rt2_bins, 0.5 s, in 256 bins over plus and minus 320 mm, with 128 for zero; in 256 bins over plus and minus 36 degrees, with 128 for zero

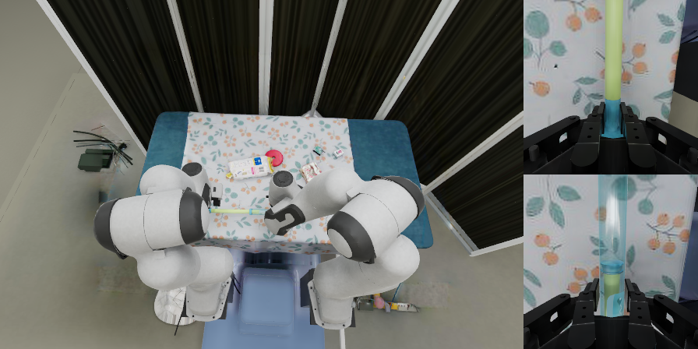R 292 -21 68, 1 0 -100, -100 -3 -1, 28. L 283 290 68, -8 0 -100, -100 -3 8, 15. Camera -125 36 1208, 46 2 -89, 6 -100 1

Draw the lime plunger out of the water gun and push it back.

0 128 128 128 128 128 128 254 127 168 128 128 128 128 255
